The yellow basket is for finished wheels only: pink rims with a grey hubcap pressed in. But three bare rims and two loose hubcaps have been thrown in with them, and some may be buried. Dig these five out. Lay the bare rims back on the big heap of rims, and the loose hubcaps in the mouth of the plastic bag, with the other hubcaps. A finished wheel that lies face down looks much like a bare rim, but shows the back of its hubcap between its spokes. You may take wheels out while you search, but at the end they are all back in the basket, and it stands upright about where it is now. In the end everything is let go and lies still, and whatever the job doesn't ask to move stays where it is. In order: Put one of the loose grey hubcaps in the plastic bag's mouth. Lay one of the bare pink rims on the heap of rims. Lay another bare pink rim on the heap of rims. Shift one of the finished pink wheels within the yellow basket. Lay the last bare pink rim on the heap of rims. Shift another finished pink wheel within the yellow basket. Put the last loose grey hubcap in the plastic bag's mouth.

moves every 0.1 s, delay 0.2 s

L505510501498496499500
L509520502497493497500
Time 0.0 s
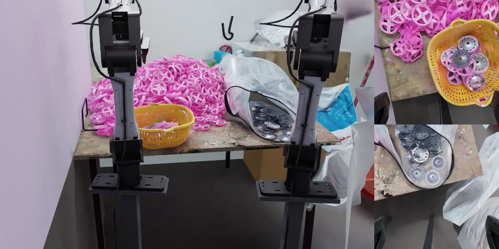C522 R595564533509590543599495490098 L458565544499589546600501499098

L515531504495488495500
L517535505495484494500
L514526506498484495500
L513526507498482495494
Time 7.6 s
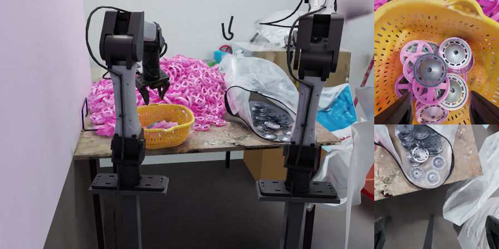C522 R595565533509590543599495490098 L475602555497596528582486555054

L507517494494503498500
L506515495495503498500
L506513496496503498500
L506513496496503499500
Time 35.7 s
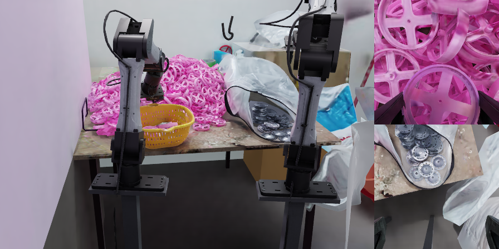C522 R595565533509590543599495490098 L462618592469578555588502548065

L499501507503499500507
L498501507503499500500
L498501507503499500500
L498501507503499500500
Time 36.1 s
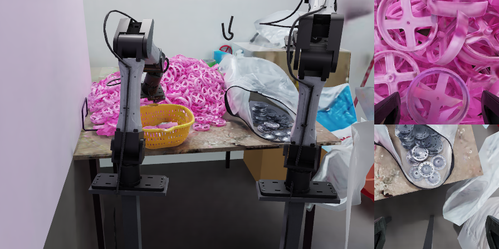C522 R595565533509590543599495490098 L462618593468577555588502548077

L501491502503499500500
L503482498503499500500
L504476494501504501500
L506470490500510502500
L506470490498516503500
L505474492497521503500
L504481493495524504500
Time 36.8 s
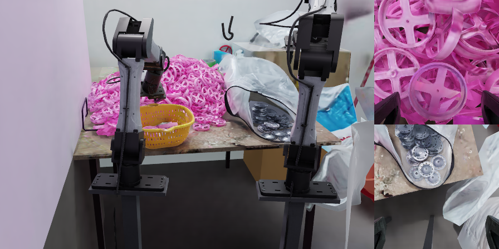C522 R595565533509590543599495490098 L464615591470578555590504543077

L503485493494525504500
L501484493495525504500
L502480494496526504500
L504480491496527504500
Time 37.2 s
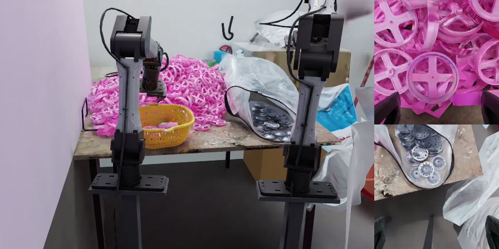C522 R595565533509590543599495490098 L466614588480582554597509521077

L505478490497527503500
L506475487498527503500
L506475484498526503500
L507477481496527503500
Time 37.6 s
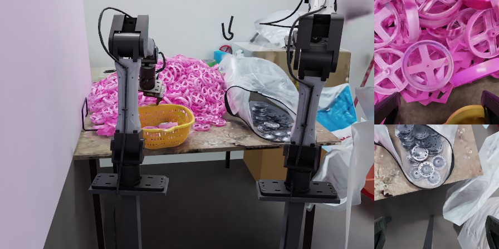C522 R595565533509590543599495490098 L467614583490586550599514496077

L508480479495527503500
L507481479495527503500
L507479480497526503500
L507477480497526503500
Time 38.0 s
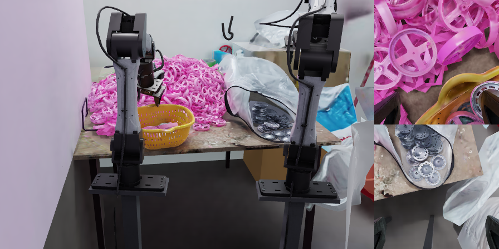C522 R595565533509590543599495490098 L469612576500590544594515470077

L506477480498526503500
L506477480497526502500
L506479478497526502500
L506479478496526502500
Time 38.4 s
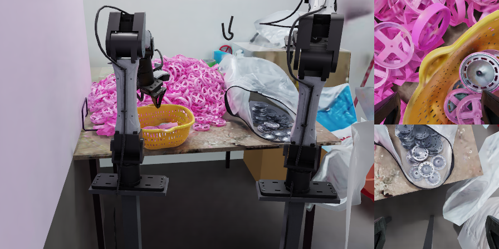C522 R595565533509590543599495490098 L471610569507593536583515446077

L507480477496526502500
L507480477496526502500
L508480476496526502500
L508480475496527502500
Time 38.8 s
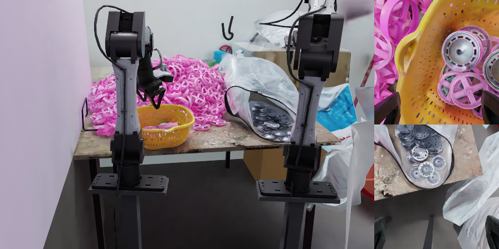C522 R595565533509590543599495490098 L473608562511596526566513426077

L508480475496527502500
L507472477498525503500
L505465477500524504500
L502471481499520504500
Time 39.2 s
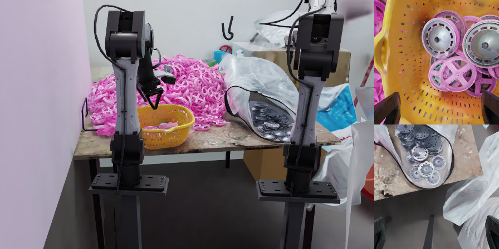C522 R595565533509590543599495490098 L473607556513598518548510413077

L500481484497515504500
L499491488496510503500
L501497491497506501500
L503500494498503499500
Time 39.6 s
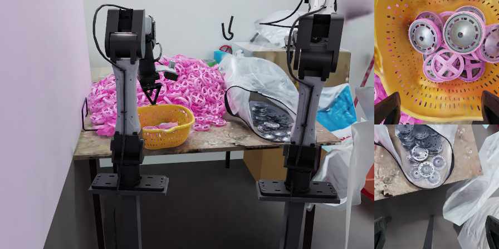C522 R595565533509590543599495490098 L474601550512598513528509404077

L504502496498502498500
L506505495498501497500
L506505495498501497500
L505504496498501497500
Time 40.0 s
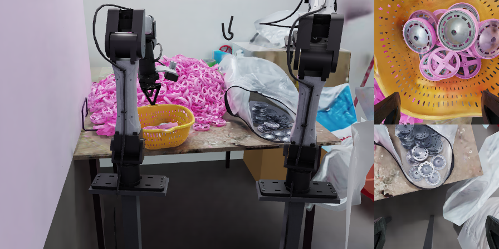C522 R595565533509590543599495490098 L474601549512599511524508403077

L505501499499501497500
L505500499
L504500499
L504500499
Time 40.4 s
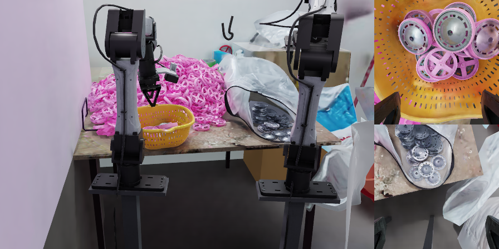C522 R595565533509590543599495490098 L475602548512599509524506403077

L504500499
L504500499
L504500499
L504500499
L502500499
hold
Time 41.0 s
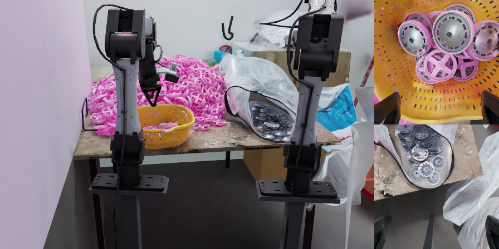C522 R595565533509590543599495490098 L475602548513599509523506403077

hold
hold
L498512498500499504509
L495524496501499509509
L493536496501499512510
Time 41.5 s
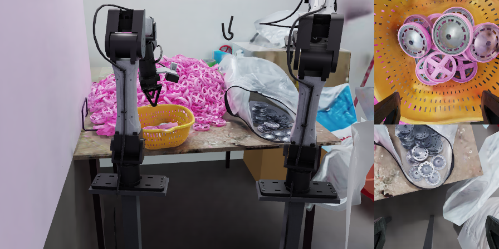C522 R595565533509590543599495490098 L476602548514599509523506403077

L490539500504498514506
L490526507507497512500
L491524511508497509500
L492523514508497506500
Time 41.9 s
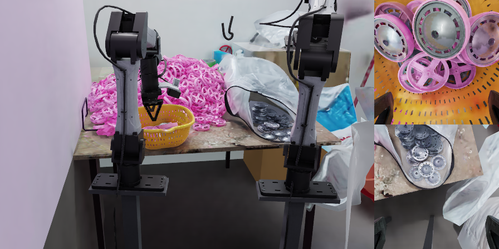C522 R595565533509590543599495490098 L475615544506600504520503402090

L487526512506494506500
L484524511505492506500
L485516511504493506500
L490512510504495503500
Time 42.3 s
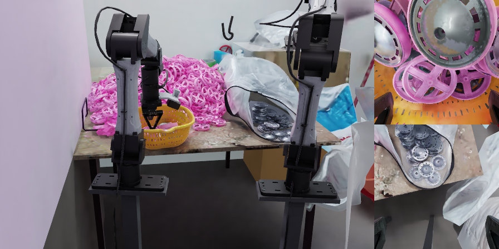C522 R595565533509590543599495490098 L474623545501600507521507402090

L495511508504497501500
L496510505502498500500
L495510504
L494509505
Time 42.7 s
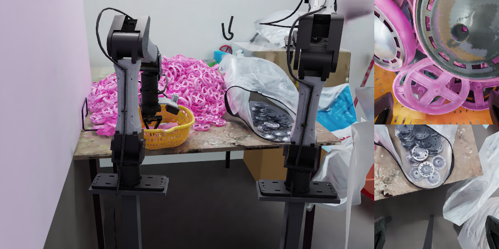C522 R595565533509590543599495490098 L473627547500600510523509403090

L494509504502497501500
L498507502501499501500
L502504501
L505501501501501501500
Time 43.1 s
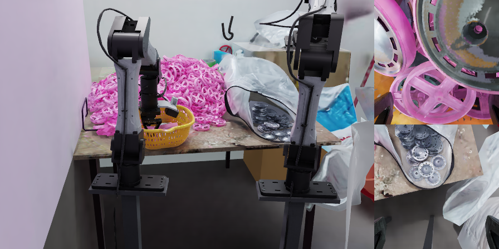C522 R595565533509590543599495490098 L472630547500600510524510403090

L504501501
L503501501
hold
hold
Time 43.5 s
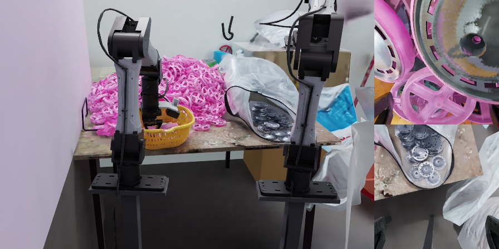C522 R595565533509590543599495490098 L473631548500599510523510403090

hold
L499501500501499501467
L499501500500499501467
L498501500500499501483
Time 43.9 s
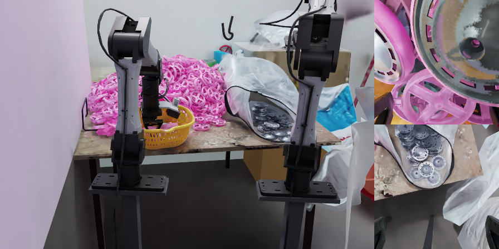C522 R595565533509590543599495490098 L473631548500599510522510403083

L498500500500499501495
L498500500500499501495
L498500500500499501495
L497490500500499501505
L496480500
L493468502502498501500
L491456505504497502500
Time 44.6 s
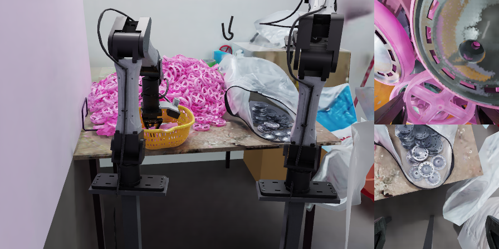C522 R595565533509590543599495490098 L473631548500599510522510403064

L490449506506496502500
L487446505506495503500
L494441500505496503500
L502437495503497503500
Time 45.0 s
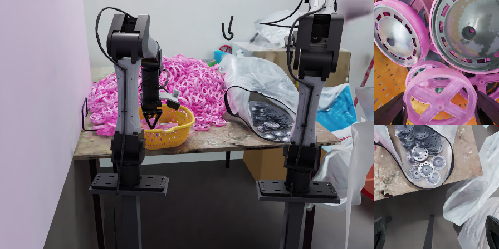C522 R595565533509590543599495490098 L473621549500599513523512403064

L504456492501499502500
L503477490498500501500
L500496488496500501500
L499502491496500500500
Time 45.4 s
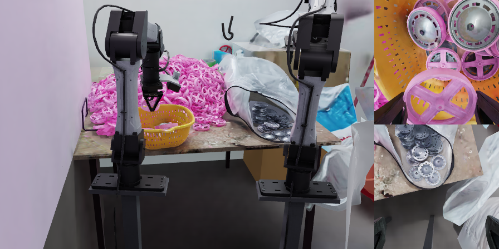C522 R595565533509590543599495490098 L474607551499599517524517404064

L500504495497500500500
L501507495497501499500
L502509495496501499500
L502507495497501499500
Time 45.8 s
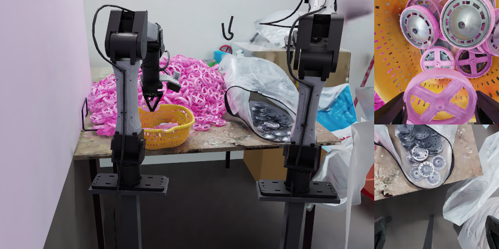C522 R595565533509590543599495490098 L474607549498599514524514404064

L502504498
L502501498
hold
hold
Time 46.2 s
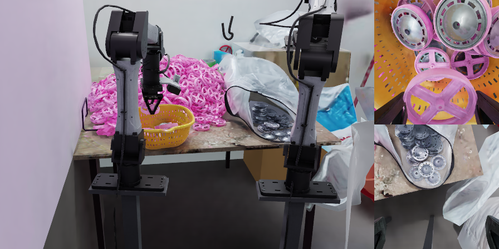C522 R595565533509590543599495490098 L474609548498599511524511403064

L500498510501497498500
L499495520503493497500
L498491534505487495500
L497485545508482494500
L496484540508483495500
L495485540508482495500
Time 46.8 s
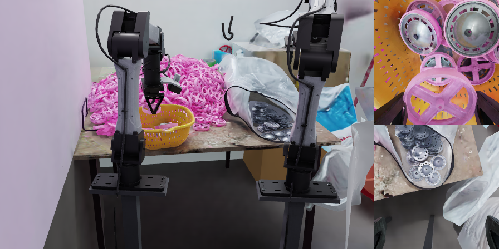C522 R595565533509590543599495490098 L475610554500599511528511405064

L496485540507481494500
L495486537507483494500
L494486538507482494500
L494485539507481494500
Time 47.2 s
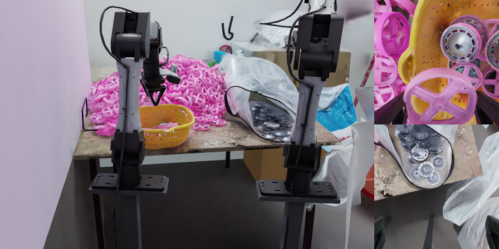C522 R595565533509590543599495490098 L474607567502598519544516411064

L495486537506482495500
L494488539506481494500
L493490539506480494500
L493491536506482494500
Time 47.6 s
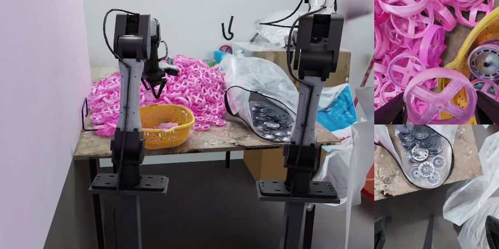C522 R595565533509590543599495490098 L474604578504597525558518420064

L493501535505483495500
L493510535505484495500
L494509528504488496500
L489506520506490497500
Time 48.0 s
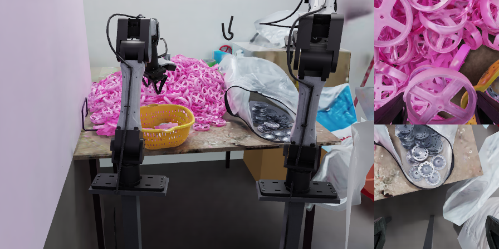C522 R595565533509590543599495490098 L473604589504596529570518431064

L485498514508491498500
L491499511508494499500
L499501509507498499500
L502493509508500500500
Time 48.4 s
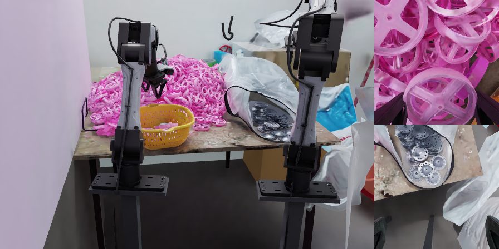C522 R595565533509590543599495490098 L472610593504596529575516436064

L501487510508500500500
L500484509508500500514
L500484507507500500512
L500485505506499500508
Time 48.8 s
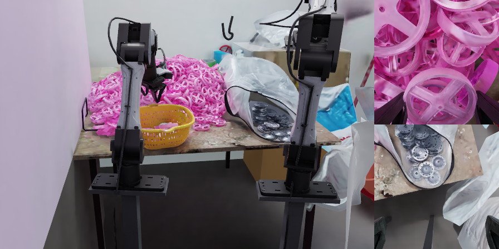C522 R595565533509590543599495490098 L471614594503595530576517438066

L500484505506500500500
L500484505506500500500
L500484505506500500500
L499474502506499500500
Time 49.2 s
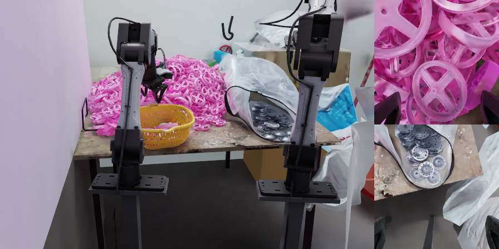C522 R595565533509590543599495490098 L471614594503595530576517438076

L499464500506500500500
L501458491504494498500
L502455483502489497500
L506463470501483496500
L509473461499478495500
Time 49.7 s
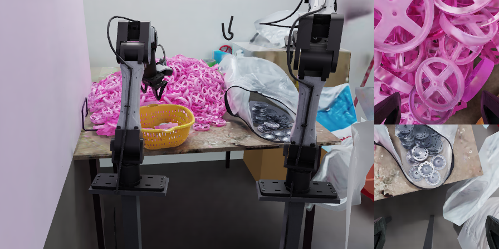C522 R595565533509590543599495490098 L471609593503595532578517439076

L510485454498479495500
L509492455498480496500
L507495458499481497500
L507493461501482497500
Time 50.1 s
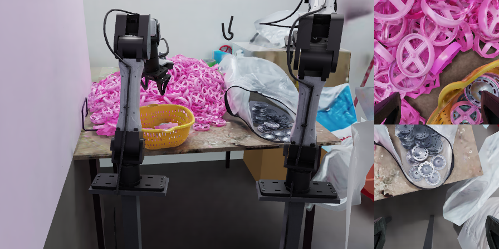C522 R595565533509590543599495490098 L475603580504596529587511452076

L507491464502482498500
L507491464502482498500
L505489464503482499500
L502489463503482499500
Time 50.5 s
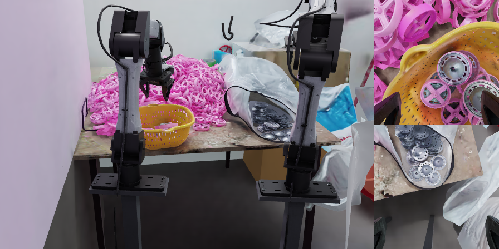C522 R595565533509590543599495490098 L479604565503597525593506465076

L499487466503482500500
L497488475503484501500
L497492478502486501500
L496496479500488501500
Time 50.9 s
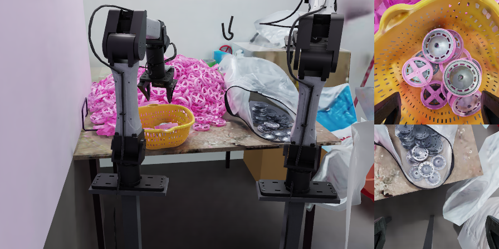C522 R595565533509590543599495490098 L481601554502596527597504478076

L495497479500489501500
L495496483500491502500
L495496488500493502500
L497499494500496502500
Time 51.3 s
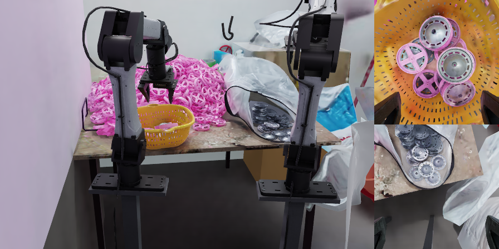C522 R595565533509590543599495490098 L482600547501596527599503487076

L498502499499498501500
L499503501
L500504503499500501500
L502506505499501500500
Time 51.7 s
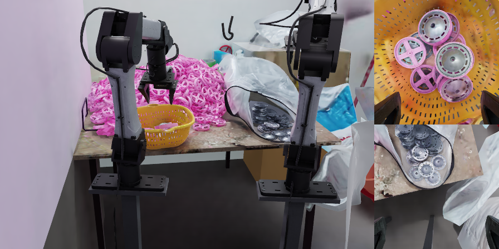C522 R595565533509590543599495490098 L482600546500596527599502490076

L502506505
L501504505
L500502504
L499501503
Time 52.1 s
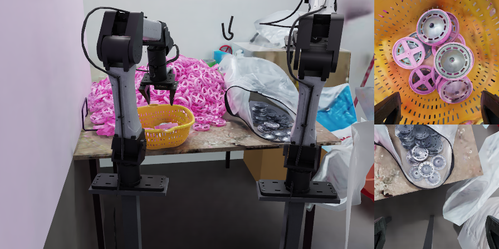C522 R595565533509590543599495490098 L482602546501597525599502490076

L499501503
L499501502
L499501502
L499501502
L499502502
L499502502
L499502502
L499501502
L499501502
L499501502
L499501502
L499501502
L499500502
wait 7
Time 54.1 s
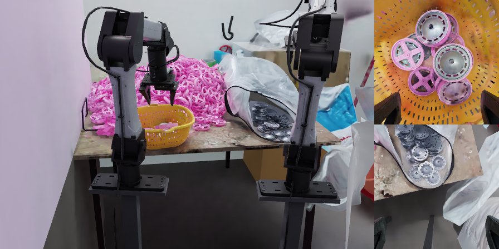C522 R595565533509590543599495490098 L483602547501597525599502490076

hold
L501503502498498498506
L503507503495496496506
L505512504490493492507
L508513505488491489500
L509514505486488486506
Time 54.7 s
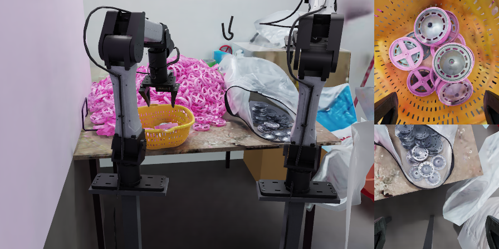C522 R595565533509590543599495490098 L483605547501598522599501489082

L510516502485487485505
L511521500487488487500
L512523498489490489500
L510517498493492492500
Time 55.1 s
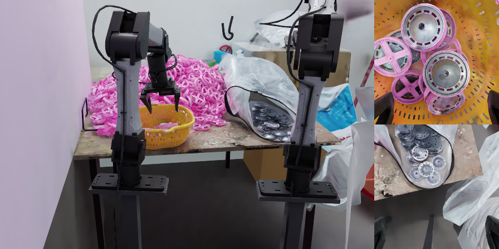C522 R595565533509590543599495490098 L485611550510599510600490498089

L504518498495492494500
L499518498496491496500
L497516498497491497500
L501514498497494498500
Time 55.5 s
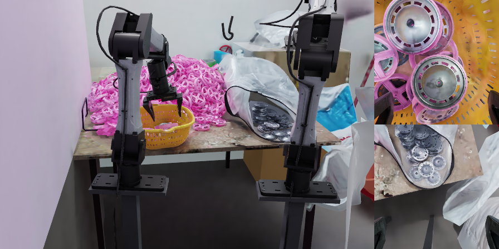C522 R595565533509590543599495490098 L487617550515599504599484504089

L505511497498496498500
L507511496498498498500
L506510494497498498500
L506510495497498498500
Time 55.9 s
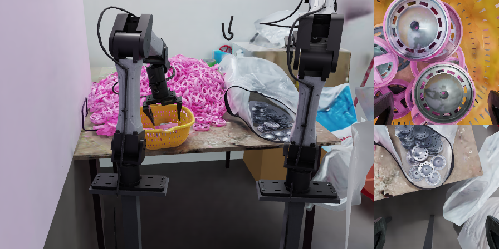C522 R595565533509590543599495490098 L487620551516599505598484508089

L505511495497498498500
L505512495497497499500
L504510494497497499500
L503507495497499499500
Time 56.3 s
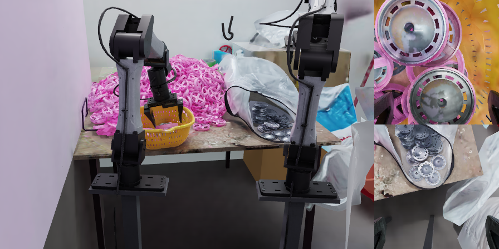C522 R595565533509590543599495490098 L488622551516599505598483508089

L501505495498501499500
L501504494
L501504494
L501504493497500499500
